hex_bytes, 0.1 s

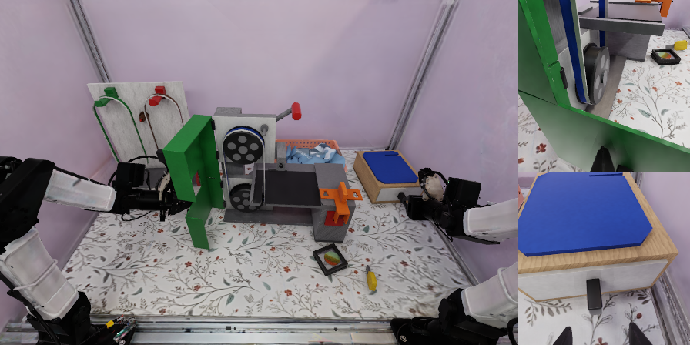R 479 572 538, 3 53 85, 100 -1 -3, 42. L -196 533 503, 94 28 19, 20 -1 -98, 1. Camera 647, -1 64 77, 100 1 0

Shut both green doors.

8008008008008008008E581185C8318988117E4FC2
